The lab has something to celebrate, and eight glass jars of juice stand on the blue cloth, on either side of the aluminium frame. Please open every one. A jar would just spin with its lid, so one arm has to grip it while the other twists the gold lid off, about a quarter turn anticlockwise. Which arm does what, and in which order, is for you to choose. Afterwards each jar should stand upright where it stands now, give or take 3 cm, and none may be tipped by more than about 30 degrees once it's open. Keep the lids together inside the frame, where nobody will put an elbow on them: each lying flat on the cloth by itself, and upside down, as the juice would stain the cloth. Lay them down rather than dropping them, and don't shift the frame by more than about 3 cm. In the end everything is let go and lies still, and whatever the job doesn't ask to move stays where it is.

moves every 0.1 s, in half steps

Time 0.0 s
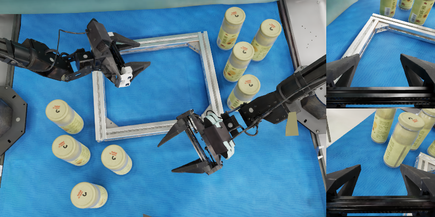C572 R497670277414532460452476584063 L481672350585535540545492411063

R513496513501504494500 L500496496500502498500
R524492524503508488500 L501492494
R539476541503512482500 L501484488504504494500
R548466550504514480500 L503476482505506492500
R553468559504518476500 L506468478505508490500
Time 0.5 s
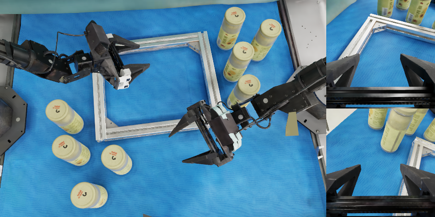C572 R504669283416543466454479586063 L481672348586534539544492410063

R557470561504518474500 L504464478507508491500
R544476546502514480500 L504470480505506490500
R544476546504514478500 L504468480505506490500
R550476550502514474500 L504466478505508490500
R544476544502514478500 L502468480505506490500
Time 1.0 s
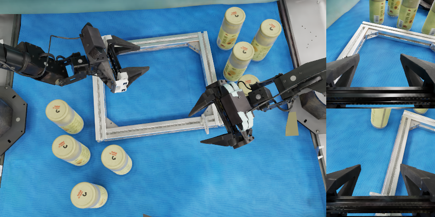C572 R516664295423560478462485591063 L481667344589528535539493408063

R546478546502514474500 L502468480505506490500
R552476549503516470500 L502464476505508488500
R539476541502514478500 L504466480505506490500
R533470539502514476500 L504466476507508491500
R539466541502516472500 L502462472507510489500
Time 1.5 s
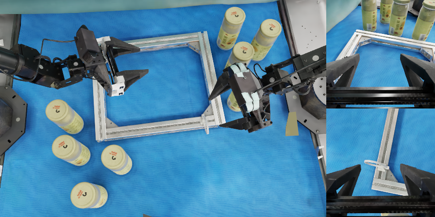C572 R528662304437577486468491594063 L481662339592522532534493406063

R541462544501518466500 L501458468507510487500
R541462542501518464500 L503454468507510487500
R537466537501518462500 L503454468507510487500
R533466535501520462500 L501458468509512487500
R530470531501518464500 L501458470509510487500
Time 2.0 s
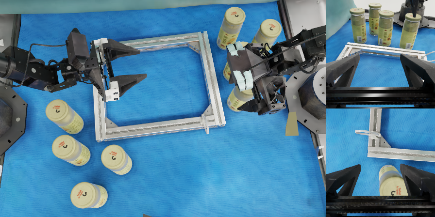C572 R538657313462592495480497598063 L481654333596513526526495404063

R528476528501518464500 L501458470509510487500
R513482517500512476500 L502470480505506490500
R511484515502512478500 L502470482505506490500
R511484513502512476500 L500470482505506490500
R507486513502510480500 L499472484505506492500
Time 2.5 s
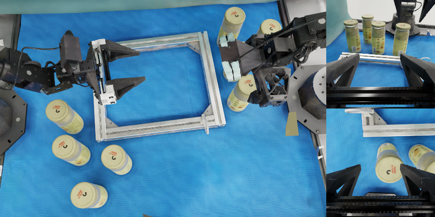C572 R544655317482598498489500599063 L481649328597506522522497402063

R505486512502510482500 L499476486505506492500
R505488510501510484500 L501476488505504492500
R505486510501510484500 L501476488505504492500
R499488508501506490500 L501482488504504494500
R499490510501506490500 L501484492504504494500
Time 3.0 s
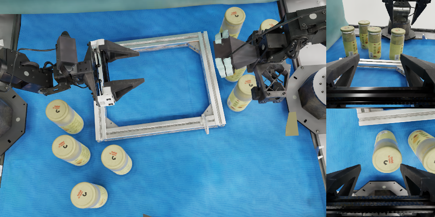C572 R547654318495600499494501600063 L481646326598502519519498402063

R501488510501506490500 L501484490504504494500
R501488510501508490500 L501484492502502494500
R498488506501504494500 L499488494
R492490503 L501490494
R490490501 L500492498
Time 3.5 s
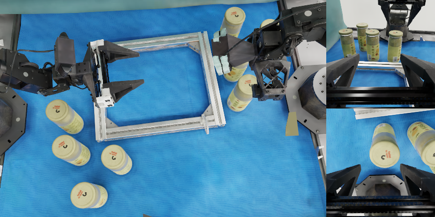C572 R549654320501600499497501600063 L481645325598501518518498402063

R490490503 L500492498
R490490503 L500492498
R490492503 L500494498
R492494501 L500494498
R494496501
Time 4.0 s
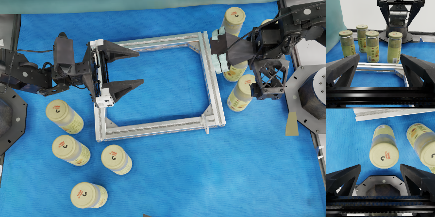C572 R548653320500600499498501600063 L481644325598500518518499402063

hold
hold
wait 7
R504508504504500500500 L502502502
R509516511506500501500 L504504502502502502500
R509528511 L508508505
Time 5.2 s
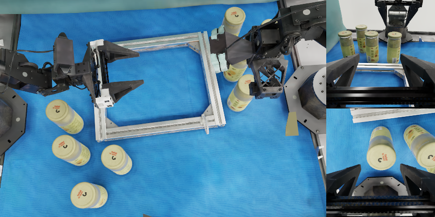C572 R547654321499600501497499600063 L481644324599500517517500401063

R511536507 L509512507
R510542503502500498500 L513514513500500504500
R510548503 L515510513
R510548503 L515514517498500502500
R512544501 L514516519498502502500
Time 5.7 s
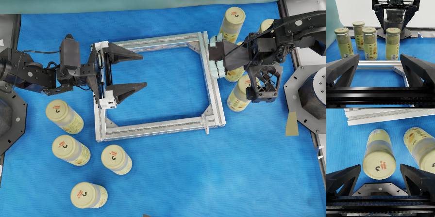C572 R547661322499600503497497600063 L483647325599502514514500401063

R512530501 L516514521
R510518501 L516514519500500502500
R512512501502500498495 L517516517
R510510501502502498495 L519516518498502500500
R508508499500502498479 L518518520
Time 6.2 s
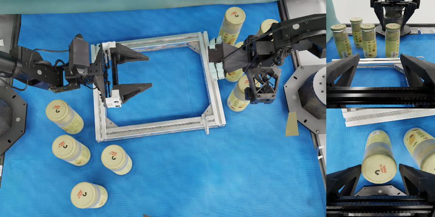C572 R547663322499600503498497600057 L486651326599504512512501401063

R508504497498500498481 L518516522498502500500
R506504499498500498487 L517518517
R506504499500500498487 L516518519
R506486499500500498487 L516520519498500500500
R506468499 L516520519498502500500
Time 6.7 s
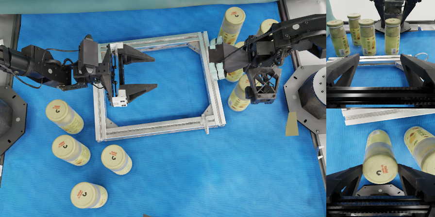C572 R549663322501600503498497600054 L490656328599505509509501400063

R504438498497504490490 L517520517
R492412499493508483490 L515522517498500498500
R492432499493508487490 L511512515
R468446503494510496490 L509512515498500496500
R445446505494512499490 L511514517
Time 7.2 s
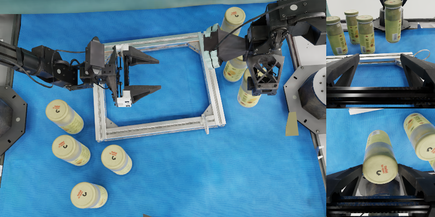C572 R547652322511599499503500600054 L492660328600505507507501400063

R447452506496510502490 L509514517
R441464509498512506490 L509512515
R427470512497514510490 L509516515498500498500
R425474514499514512490 L509512515
R422482518501516514490 L509514515500500496500
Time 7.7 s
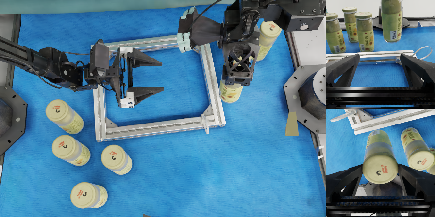C572 R534647325509600497513502599054 L494664329600504506506500400063

R418490519503516516490 L509516515
R428492516503514516490 L507514513
R430502516503516514490 L509514515498500496500
R426512518503518516490 L509516515
R432524518503518512490 L509516515
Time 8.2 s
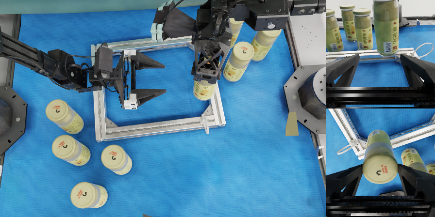C572 R520651328502600498525502597054 L495668329600503505505500400063

R444528517503516510490 L509516515498500496500
R463514511501512508490 L507510513
R473510508501508506490 L505510514
R479508508502508504490 L505508514
R479508508502508504490 L505508512
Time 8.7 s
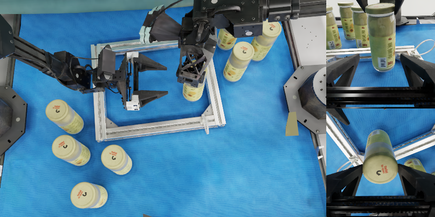C572 R514659330503600499532500595054 L496671329600502503503499400063

R483500507501506506490 L505504512
R488496503501502506490 L503502512
R490496503501502506490 L503502512500498496500
R494502501 L503504512
R496500502 L503502510
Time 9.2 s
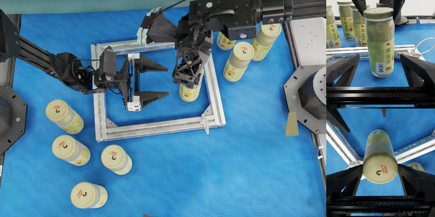C572 R512662330502600500534500594054 L497673329600501503503499400063

R500504500 L503504512
R500506500 L503504510
R500502500 L503502512
L501500512
R500496502 L501498510
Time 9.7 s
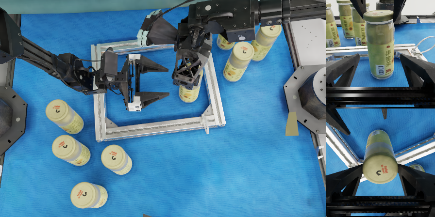C572 R512663330501600500534500594054 L497673329600501503503499400063

R500496500 L501498512
R502496502 L501496512
R500496500 L501496510
R502494500 L501498508
R500494500 L500500504
R500494500
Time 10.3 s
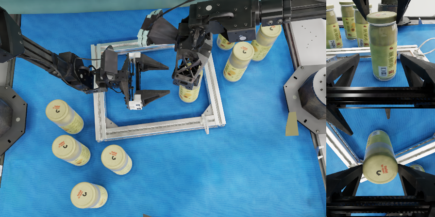C572 R512663330501600500534500594054 L498673331600500504504499400063

R500496500
R502496500
hold
R500496500
hold
R500496500
R500496500 L508514495500506502500
R498496502 L517526491500510502500
R498496500 L531520493500510500500
L539512495500510500500
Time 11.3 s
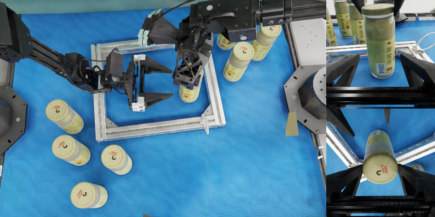C572 R512663330501600500534500594054 L501677330600501499499500400063

L546504500500508500500
L552500500500508500500
L552496498500510500500
L552496496498510500500
L545494496498510498500
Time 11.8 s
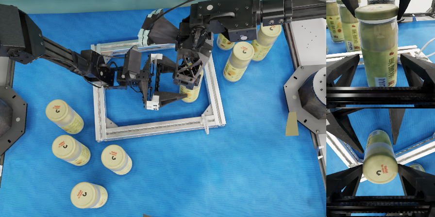C572 R512663330500600500534500594054 L511677329600501493493500400063

L539496495500510498500
L524496496500506500500
L514494499
L506492501
L504494498
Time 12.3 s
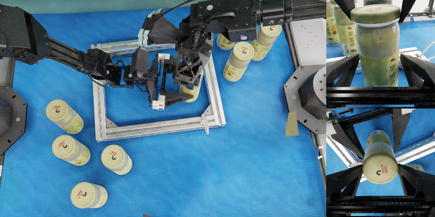C572 R512663330500600500534500594054 L515678329599501490490500400063

L504492498
L504490498500502498495
L504494498500500498495
L502494498
L502496498
L502496498
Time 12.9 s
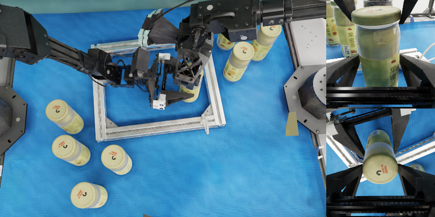C572 R512663330500600500534500594054 L515677329599501490490500401059

L502496496
L500494498500500498481
L500494500498500498481
R498498502500496500490 L500494500498500498486
R500500500 L500494500498500498486
R498500500500482500490 L500494500498500498486
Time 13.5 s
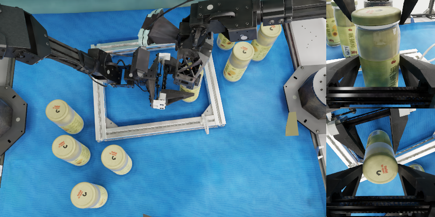C572 R512663330500600500534500594054 L515677329600501490490499400055

R498500500500468500490 L500496500
R498500498500450500490
R500502500500436500490
R500502500500420500490
R500502500500410500490
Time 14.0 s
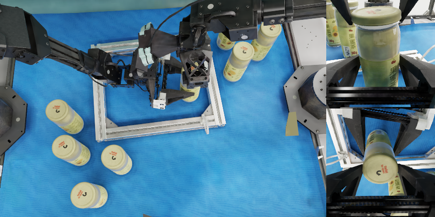C572 R513662330500600500485500599054 L515677329600500490490499400055

R500504500500396500490
R500504500500388500490
R500504500500382500490
R500504502500380500490
R502506500500384500490
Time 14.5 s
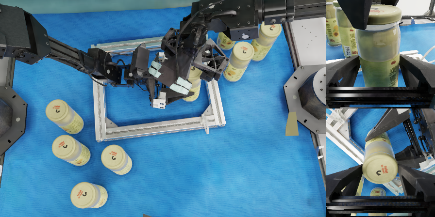C572 R513662330499600499411499546054 L515677330600500491491498400055

R502506500500386498490
R502496502500430498490
R502488500500474498490
R502490502
R500492500
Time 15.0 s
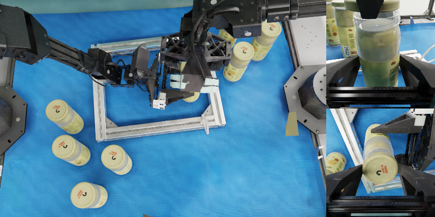C572 R513659331498600500400498509054 L515677329600500490490498401055

R500492500
R502490500 L500496504
R502490498 L500496504
R502492498
R500492500
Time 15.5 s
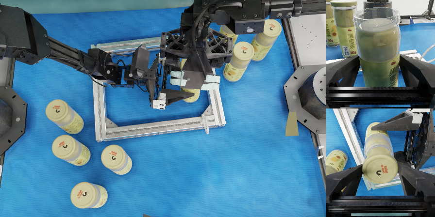C572 R513656331498600500400498509054 L515677329599500490490498401055

hold
R504506500
R502506500
R502508500
R502510500
R502508500
R502508500
R502508500
R502508500
R502508498
R500508500
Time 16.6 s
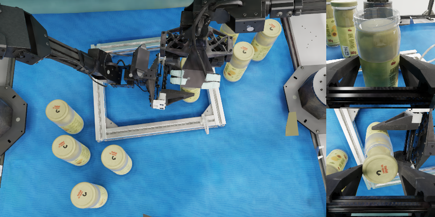C572 R513655331498600500400498508054 L515677329599500490490498401055

R502506500
R500504500
hold
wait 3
R496498498499500506490 L500500500500500500514
R492496495501500512490 L500502500500500500509
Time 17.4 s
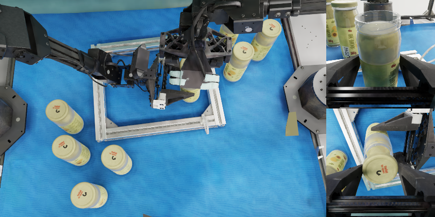C572 R512656331498600500400498508054 L515676329599499490490499401058

R487494491500498522490 L500500500500500500507
R485488489502498528490 L500510500
R483484485501496534490 L488506503500498502500
R482482480501496538490 L480498504498494500500
R478482474502494542490 L461498505498490500500
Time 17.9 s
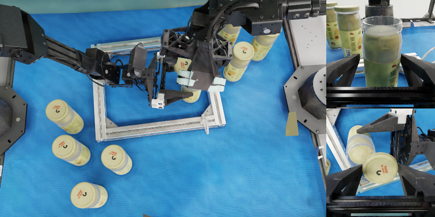C572 R508654330475597500403475507054 L513675330600498492492499400062

R476480472502494544490 L449502506500488500500
R476480474502496544490 L434508502500488502500
R474478472500494546490 L420512499498488504500
R474478472500496548490 L420496497499492506500
R474478472500496548490 L426480498501494508500
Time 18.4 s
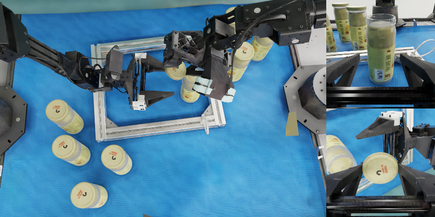C572 R502651326444583501417444504054 L499672329600498499499499400062

R474478470500494548490 L434464496501498512500
R476476470500496548490 L438458495501500514500
R486482477499496532490 L458476494501500512500
R486484477497496530490 L461476489499500512500
R486482479499496536490 L459472483499500514500
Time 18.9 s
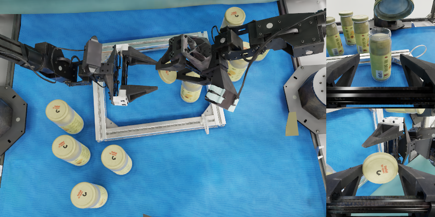C572 R498648323425566500434425502054 L490662328600502500500502400062

R488482479497496530490 L467478483499500512500
R488480475497496532490 L470474475499500508500
R486478475497496538490 L467470467497498508500
R490480477497496532490 L475480468498500506500
R490482477497496532490 L477480464496498504500
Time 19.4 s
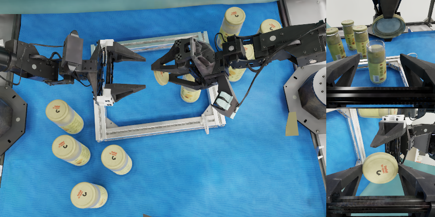C572 R494643320410543498457410500054 L483649324600504502502503400062

R490482477497494536490 L477482464496496504500
R492486477498494528490 L483488466
R494490479498496526490 L489494469496498502500
R494492479498496526490 L490498475
R496492480498496526490 L490498471496498502500
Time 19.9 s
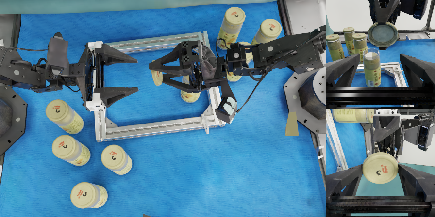C572 R491639318402522497478402500054 L479641319600500505505501400062

R497494484497496518490 L494508479
R497492484498496520490 L498508478496498504500
R498488480498496526490 L500504476496498502500
R498488478498494526490 L508510481
R500492480498494522490 L515520487498502506500
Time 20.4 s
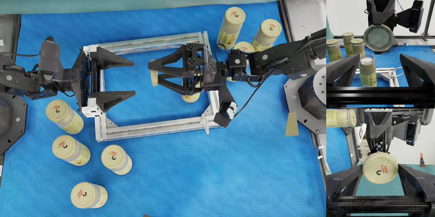C572 R490635316400504495496400499054 L479637315600497507507499400062

R501496484497496514490 L518524496499500508500
R503502486495496508490 L516524495499500508500
R503506488 L513522493499502506500
R505508488 L511522493499504506500
R505506488 L511522493499504506500
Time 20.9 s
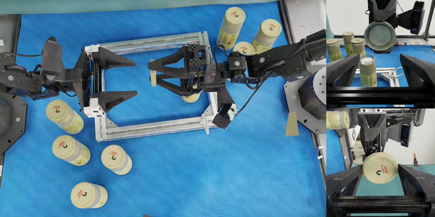C572 R489635316400499494501400500054 L480638315600498508508499400062

R505506490 L511522493499502506500
R503504490 L506516497
R502504494 L504508496
L502504496
L502504498
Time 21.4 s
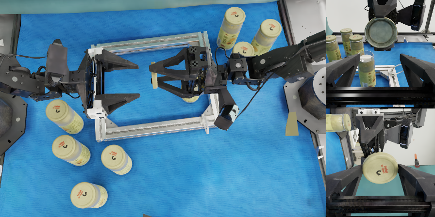C572 R490635315400499494501400501054 L481640315600500507507499400062

hold
hold
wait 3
L518500500
L536498497500504500500
L548496500
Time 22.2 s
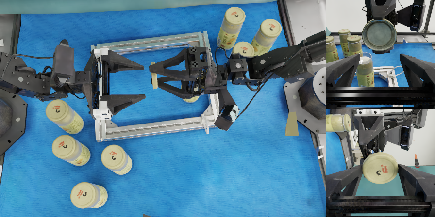C572 R490635314400499493501400501054 L484640314600500506506499400062

L550490504
L538472505500500498500
L526454504
L512458503
L504466504
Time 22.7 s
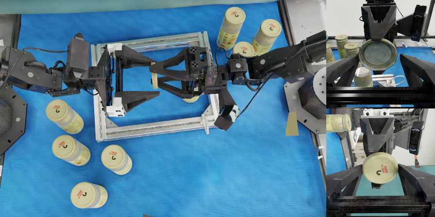C572 R490635314400499493501400501054 L492635314600500505505499400062

L500484502
L500496504
L500496502500500498478
L500498504500498500478
R500498504500502500514 L500498502498500500486
